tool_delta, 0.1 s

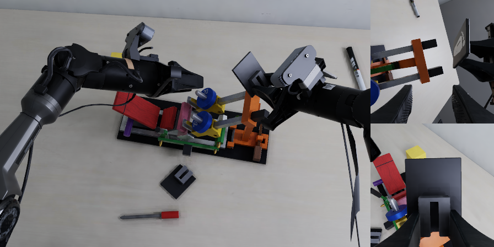R 148 666 374, -61 58 54, 66 -1 75, 27. L 8 659 375, 89 44 12, 45 -84 -31, 41. Camera 951, 0 91 41, 100 0 0

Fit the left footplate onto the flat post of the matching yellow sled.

R504484499506504496473 L502501503498499500499
